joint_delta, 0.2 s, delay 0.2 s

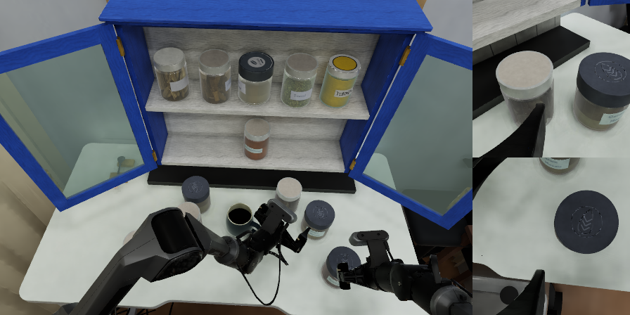R joints 3 67 -10 5 15 -8, 182 -286 200, 39 4 -92, 11 -99 0, 99. L joints -57 137 -68 -24 -44 14, 335 -136 160, 67 -62 -40, -68 -73 0, 99. Camera -90 4 965, 62 2 -79, 4 -100 0

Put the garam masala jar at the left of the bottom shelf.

R500499500494502508500 L479527455483505513501
